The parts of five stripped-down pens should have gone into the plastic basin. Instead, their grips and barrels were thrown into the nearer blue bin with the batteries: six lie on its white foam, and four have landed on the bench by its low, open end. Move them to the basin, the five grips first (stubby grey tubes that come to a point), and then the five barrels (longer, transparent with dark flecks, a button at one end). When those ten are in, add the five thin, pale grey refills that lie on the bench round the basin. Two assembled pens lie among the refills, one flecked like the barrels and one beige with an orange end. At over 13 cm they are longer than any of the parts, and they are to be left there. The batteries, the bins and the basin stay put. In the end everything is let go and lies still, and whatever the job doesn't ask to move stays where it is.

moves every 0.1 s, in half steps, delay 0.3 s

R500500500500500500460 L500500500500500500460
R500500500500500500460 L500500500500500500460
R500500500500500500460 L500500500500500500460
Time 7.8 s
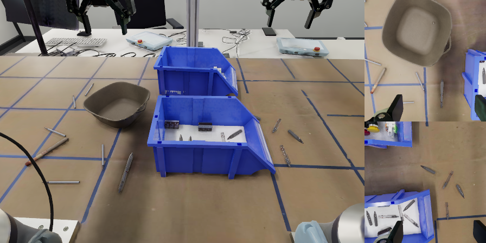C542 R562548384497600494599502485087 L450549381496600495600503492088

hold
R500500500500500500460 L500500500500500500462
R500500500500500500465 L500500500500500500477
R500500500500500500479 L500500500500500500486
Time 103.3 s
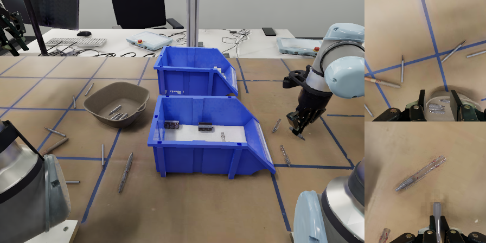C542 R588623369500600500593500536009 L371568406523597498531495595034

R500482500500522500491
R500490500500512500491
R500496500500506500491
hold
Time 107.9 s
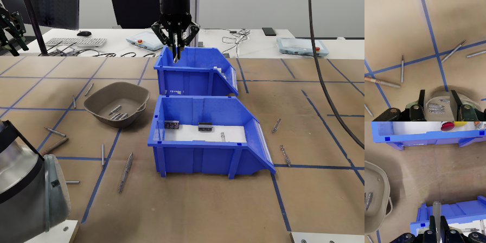C542 R488571395500600500598500479009 L371568406523597498531495595034

R291682518500534500491
R328652511500528500491
R314674496500530500491
R322678483500528500491
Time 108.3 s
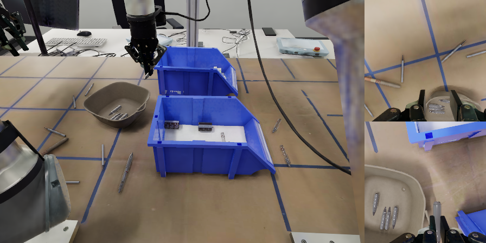C542 R466588401500600500595500467009 L371568406523597498531495595034

R332674473500526500491
R364646472500522500491
R408602478500516500491
R445562485500510500491
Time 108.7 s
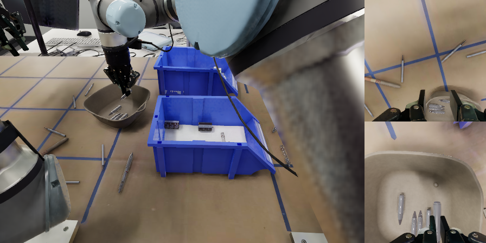C542 R443608401500600500590500456009 L371568406523597498531495595034

R473532493
R488514497
R493506497
hold
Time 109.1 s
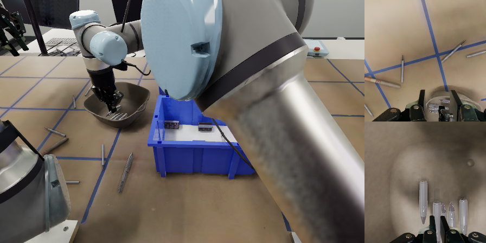C542 R430622398500600499586499450009 L371568406523597498531495595034

hold
hold
hold
hold
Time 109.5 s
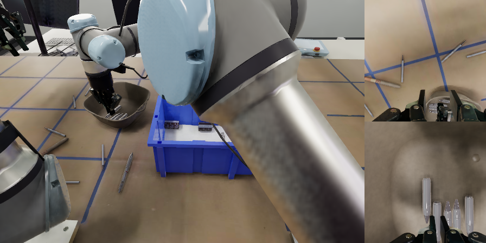C542 R429624398500600499586500449009 L371568406523597498531495595034

hold
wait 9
R500500500500500500518
R500500500500500500518
R500500500500500500518
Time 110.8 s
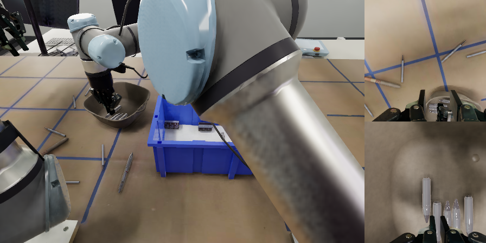C542 R429624398500600499586500449009 L371568406523597498531495595034

R500500500500500500518
R500500500500500500512
hold
hold
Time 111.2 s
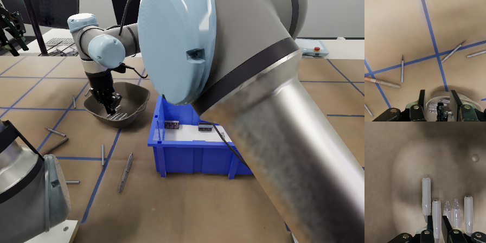C542 R429624398500600499586500449021 L371568406523597498531495595034

R511486505
R542450514
R590398526
R648340534500502500500
R703292531
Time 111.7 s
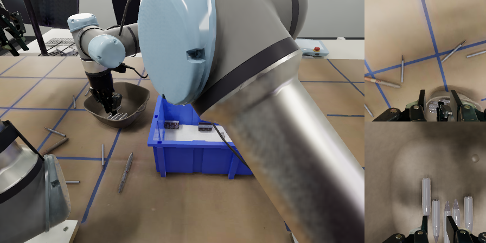C542 R429623398500600499586500449027 L371568406523597498531495595034

R671326522
R702306507500504500500
R652360499
R685338483
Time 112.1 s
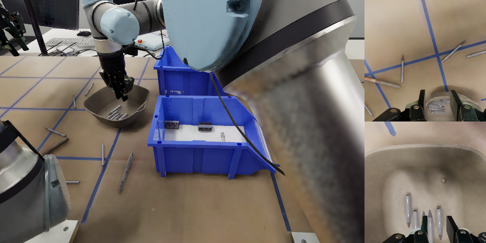C542 R444607402500600500586500448027 L371568406523597498531495595034

R711326461
R674360464
R688356446500502500500
R681370433
